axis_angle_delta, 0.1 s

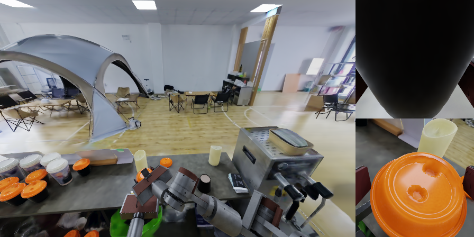R 466 168 157, 70 53 -48, 67 -72 18, 84. L 475 166 85, 100 3 -7, 3 -100 -1, 67. Base. Camera 49 1 678, 90 0 -44, 0 -100 0

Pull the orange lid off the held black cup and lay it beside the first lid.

right position: 0.2 0.1 0.0; rotation: -0.33 -0.39 -0.86 0.1; gripper: 6.8
left rotation: -0.98 0.15 -0.12 0.2; gripper: 6.5
base: 0.0 0.0 0.0
